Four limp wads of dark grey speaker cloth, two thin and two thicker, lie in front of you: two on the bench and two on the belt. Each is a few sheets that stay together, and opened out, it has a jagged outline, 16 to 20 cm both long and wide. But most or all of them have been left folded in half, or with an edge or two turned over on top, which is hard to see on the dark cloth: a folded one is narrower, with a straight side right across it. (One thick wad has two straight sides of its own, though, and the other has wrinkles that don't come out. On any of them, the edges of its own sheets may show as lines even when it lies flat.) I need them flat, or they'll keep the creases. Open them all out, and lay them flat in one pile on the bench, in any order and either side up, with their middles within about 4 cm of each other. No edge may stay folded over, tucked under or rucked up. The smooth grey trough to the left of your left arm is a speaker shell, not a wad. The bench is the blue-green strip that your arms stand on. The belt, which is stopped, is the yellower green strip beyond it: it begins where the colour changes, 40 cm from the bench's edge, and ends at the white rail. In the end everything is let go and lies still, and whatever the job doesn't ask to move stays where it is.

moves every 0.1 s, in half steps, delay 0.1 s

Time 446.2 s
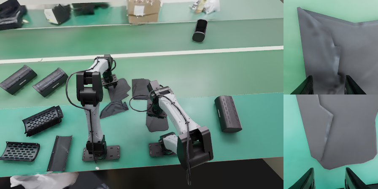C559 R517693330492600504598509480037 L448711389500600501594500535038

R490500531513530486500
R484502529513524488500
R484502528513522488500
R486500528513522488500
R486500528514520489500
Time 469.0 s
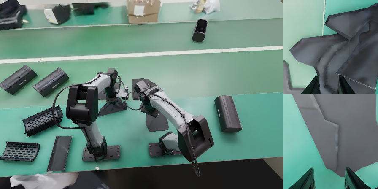C559 R512692336504599513591502459037 L457709362501600500515500401020

L498504498
hold
hold
L498498498500500500484
L498498498500500500484
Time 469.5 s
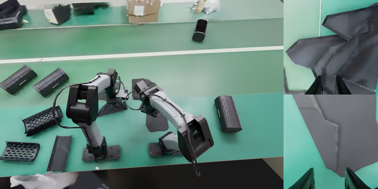C559 R512692336504599513591502459037 L457710361501600499515499401013

L498498498500500500494
L500498498500500500494
L500498498500500500494
L505470485502498509494
L510442471505494517494
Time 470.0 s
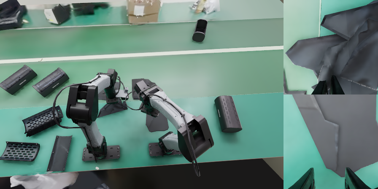C559 R512692336504599513591502459037 L457710361502600499515499401007

L510416459509490526494
L512396449510486531494
L502420460507486526494
L491448474502488519494
L487468491502490513494
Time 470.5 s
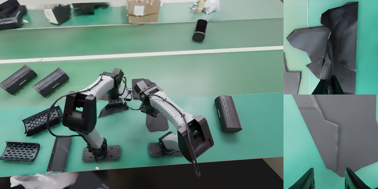C559 R512692336504599513591502459037 L460700356492600503516504401007

L488472498504492509494
L491472502504494509494
L493472503507496507494
L495476503505498507494
L498482502
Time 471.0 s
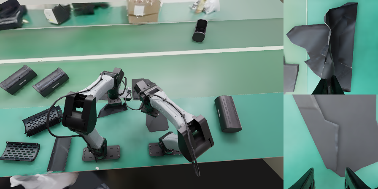C559 R512692336504599513591502459037 L459698354488599502521504402007

L498488502
L500494502
hold
hold
hold
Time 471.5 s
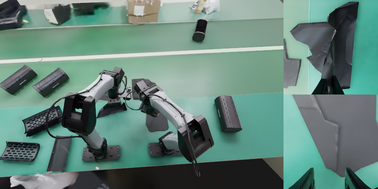C559 R512692336504599513591502459037 L458696355486599503521506402007

hold
L509492473508494502494
L517482446511488506494
L521478425515484507494
L503484413505484505494
L483492409497482504494
L475502430491486504494
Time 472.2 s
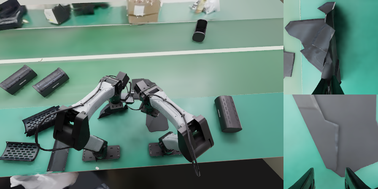C559 R512692336504599513591502459037 L463690346485598512523515404007

L485528430483490503494
L498554428478494500494
L502568425474494497495
L510570429479490492495
L519570434487484485495
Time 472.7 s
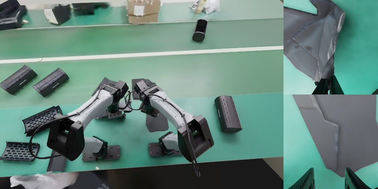C559 R512692336504599513591502459037 L459694332482598503528508404007

L526574438494482480495
L531574447498478477495
L528554471502482480495
L524534491501486484495
L522520504502492488495
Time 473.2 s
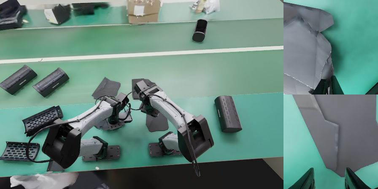C559 R512692336504599513591502459037 L460705320487599497536501407007

L520516504500494490495
L516514501500496490533
L516512501500498490533
L512502500499500494523
L509492498
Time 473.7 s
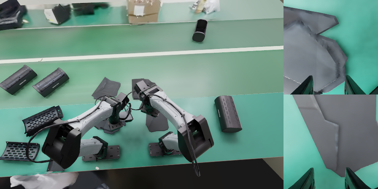C559 R512692336504599513591502459037 L462705320490599497539502408038

L501454515
L494416529
L486424548501484494500
L474458550499472494500
L464496548493466496500
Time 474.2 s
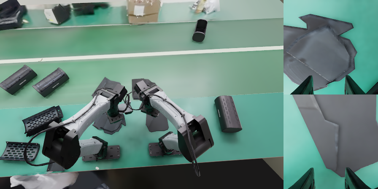C559 R512692336504599513591502459037 L462694329494600504544506411038

L468508559491468496500
L474506572495470493500
L478502583502470490500
L478502591506470489500
L481504596508470489500
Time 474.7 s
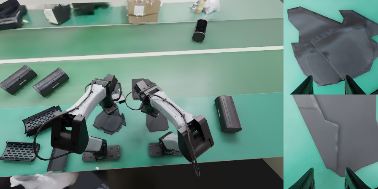C559 R512692336504599513591502459037 L454693340494600499564503423038

L480506600508468489500
L478508602510466490500
L476508599510464490500
L476510601510464490500
L476510603510464490500
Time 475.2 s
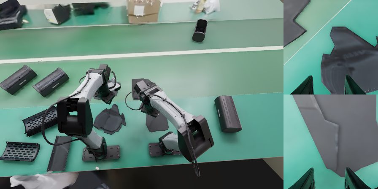C559 R512692336504599513591502459037 L449692356497600503578504438038

L474510601510464490500
L472512601508462489500
L472512601508462489500
L472514599508462491500
L471516596508462491500
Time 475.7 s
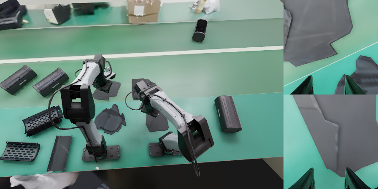C559 R512692336504599513591502459037 L443691374499600508590504457038

L470516592506462491500
L469518586504464491500
L476520559500472490500
L482524541498476491500
L484524531496478491500
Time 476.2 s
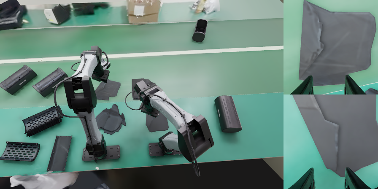C559 R512692336504599513591502459037 L438690391500599515597504476038

L483524535496480491500
L483526533496482491500
L485526526493484493500
L486528520493486493500
L486528518493488493500
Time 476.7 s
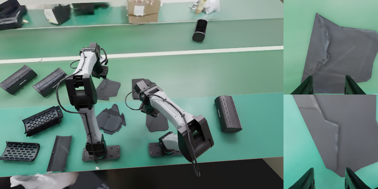C559 R512692336504599513591502459037 L436690397500598517599502486038

L487528516493488495500
L486528518493488495500
L487530516493490495500
L488530510493492495500
L489532504493494495500
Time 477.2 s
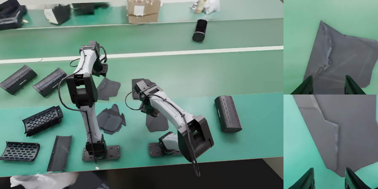C559 R512692336504599513591502459037 L435690400500598518600501491038

L489530502493496495500
L491530502493496495500
L491530502495498495500
L491530502495498495500
L493526503494498497500
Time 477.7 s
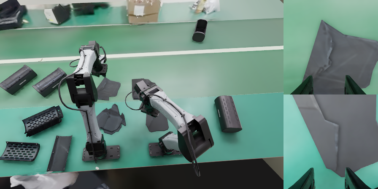C559 R512692336504599513591502459037 L435691400501599517600500492038

L495518503
L501506504
L501496504
L501494504
L500496502
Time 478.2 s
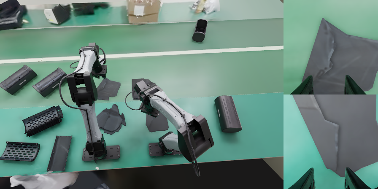C559 R512692336504599513591502459037 L434694400502599514600499493038

hold
hold
R500524498489500506500
R500546498478500510500
R499566496467500514500 L497528495494500501500
R495574495464498519500 L494558489485500501500
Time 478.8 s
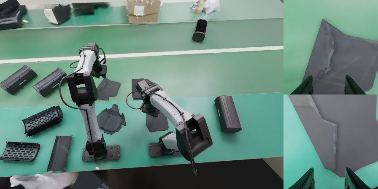C559 R513695335503600507590501457037 L434694400502599514600499493038

R488554498476496520500 L492560488485500501500
R484552499478494520500 L489582484479498502500
R484552501478494520500 L487588481479498504500
R488550500478496518500 L487578483481498504500
R488544498485496515500 L487566485487500506500
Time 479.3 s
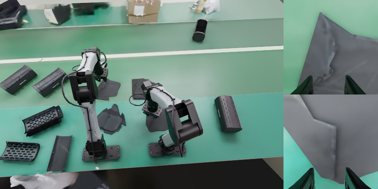C559 R514705335496599491590499456037 L434702399503600507600498493038

R488536498494496511500 L487552491493500505500
R488528498496496509490 L489536496497500506490
R492520498496498507490 L488528498497500506490
R492514498497498506494 L489526496497498506493
R494510497 L489524496497498506500
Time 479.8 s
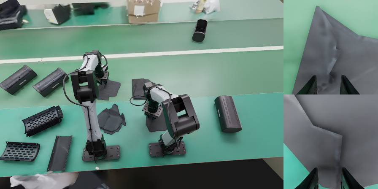C559 R513710335492599486590501457028 L434709398503600502600497494029

R495510495 L489524496
R495510493495500503500 L489522494497500506500
R497510495495500503488 L491520494497500504489
R497506495497500504488 L493514496497500504489
R498502500500500502493 L496506499500500502494
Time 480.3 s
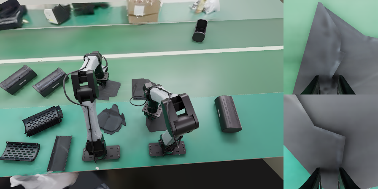C559 R512711335491598484591502458019 L433711397502600501600498494020

hold
hold
hold
R500500500500500500484 L500498498500500500483
R500500500500500500484 L500498498500500500483
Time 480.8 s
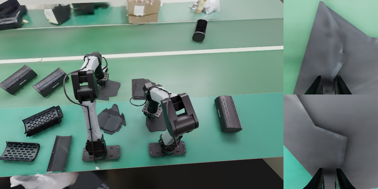C559 R512711334490598484591502458012 L433712397502600501600498494013

R500500500500500500492 L494498499500500502492
R502500500500500500492 L494498499500500502492
R502500500500500500492 L494498499500500502493
R498488500509496494492 L494492501491502504493
R494476501519492487492 L492486500484502507493
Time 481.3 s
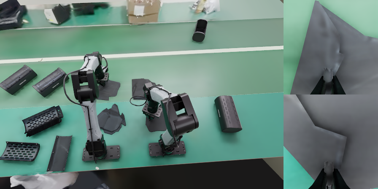C559 R512711335490598484591503458008 L433712397502600501600498494009

R489464502528488483492 L492480500476504508493
R491458504533488478492 L500476490469506504492
R501464504529492477492 L507478475471506500493
R510472502523498478492 L513482464476504497492
R516474503520500480492 L517486456478504496492
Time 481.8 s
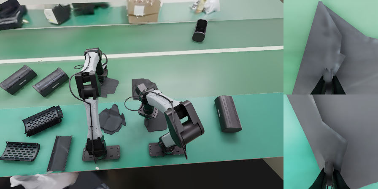C559 R508706334496600498595503468008 L430710402496600495600504494009

R516474501520500480492 L516486469485504495492
R516476501516500483492 L517488477489504496492
R516482501511502486492 L518488483491504496492
R518488502509504487492 L515490485493504496492
R516488503508504489492 L513494488494502497492
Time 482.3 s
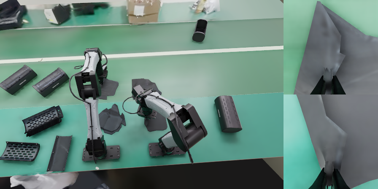C559 R507704334501600505596500471008 L430709399496599489600503493009

R514488503508504491492 L510500490494502497492
R514488501506504491492 L509500494
R512490500505502493492 L508500500
R508492502503502494492 L506502501
R506496501 L504502503
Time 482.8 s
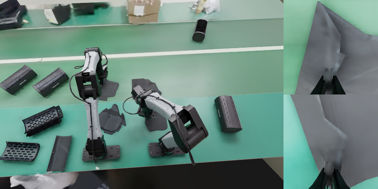C559 R509703334505600508595498469008 L430708397496599486600503492009

R502496502 L502502502
R498496502 L502502502
R498498502
R495498503
R495498503
R495498503
R497498504
R497498504
R495498503
R495498503
R497498504
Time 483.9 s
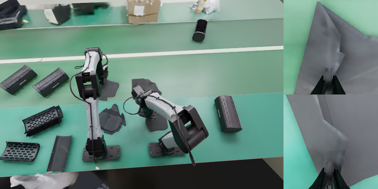C559 R510703334506599508595496469008 L431708397497599486600502492009

R497498504
hold
hold
L499500504
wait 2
L496500499502484500492
L495498495500468500492
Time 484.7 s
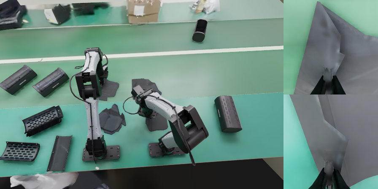C559 R510703335506599508595497469008 L431709397497599486600502492009

L492498490500454500492
L490494490500446500493
L488492487500442500493
L484486489502438500492
L480482488502436500492
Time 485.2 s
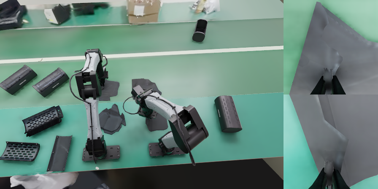C559 R510703335506599508595497469008 L432711395501599484599502515009

L482476488504436503493
L481472484502434502492
L479472482502434502493
L478472477500434502492
L479472473498434502492
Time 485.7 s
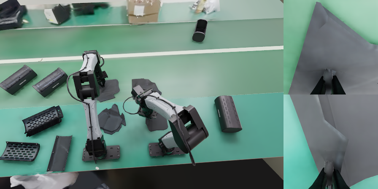C559 R510703335506599508595497469008 L432712394506599485590501543009

L481472472498434502492
L483470472496434501492
L485468471496434501492
L487468471496434499492
L490464467496436497492
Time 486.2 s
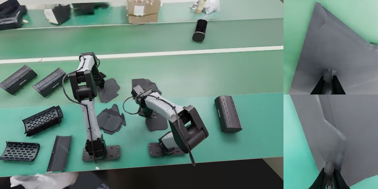C559 R509703335506600508595497469008 L431712389513598486567501574009

L492460468497436495492
L495454464498438491492
L499448465498438489492
L503436464501440486492
L505426466501440486492
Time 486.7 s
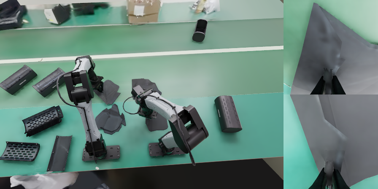C559 R509703335506600508595497469008 L432711382521597485542505591009

L515400454505446485492
L524378441509452483492
L533364427513458486492
L536360419513460488492
L543374407508460491492
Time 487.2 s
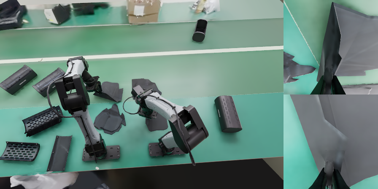C559 R509703335506600508595497469008 L437695370533594496513500599009

L546390391503460494492
L533426413495470495492
L519452445493478496492
L509476473493486496492
L506488479493492496492
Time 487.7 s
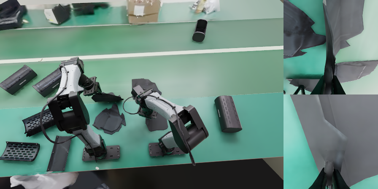C559 R509703335506600508595497469008 L442680358534594508497493600009

L506488479493494496492
L506488479493494496492
L506488481494496497492
L505488485
L502490490
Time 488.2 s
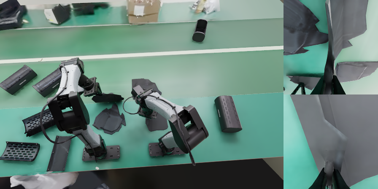C559 R509703335506600508595497469008 L443679357535593505493497600009

L501490494
L498496498
hold
hold
hold
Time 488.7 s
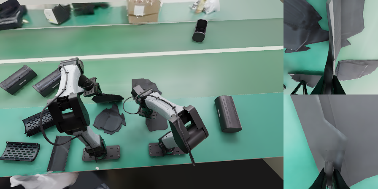C559 R509703335506600508595497469008 L444678355536593505493497600009

hold
hold
L501502472496504501492
L505504442488508500492
L506502420485510501492
L505510413484512501492
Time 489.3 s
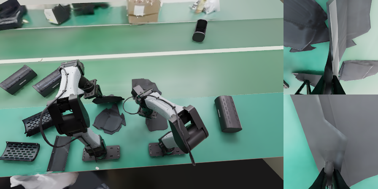C559 R509703335506600508595497469008 L445679351537593502494500600009

L502524409483512503492
L499532412483512505492
L497546420485512505492
L497552430489510506492
L496558438491510506492
